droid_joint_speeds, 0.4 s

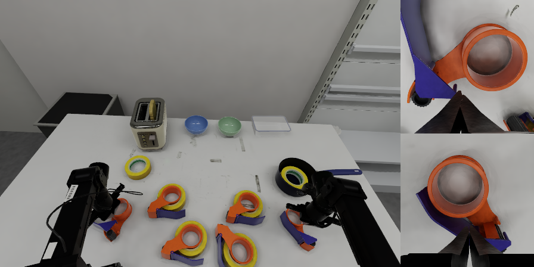R joints -7 78 69 -82 0 11, 203 -339 88, 1 0 -100, -31 -95 0, 0. L joints 16 74 64 -79 0 -46, 196 356 89, -1 -1 -100, 90 -43 0, 0. Camera -65 38 802, 70 2 -72, 4 -100 2

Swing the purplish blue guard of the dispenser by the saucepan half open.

[0.03, -0.04, -0.02, -0.01, 0.00, -0.02, 1.00, 0.00, 0.00, 0.00, 0.00, 0.00, 0.00, 1.00]
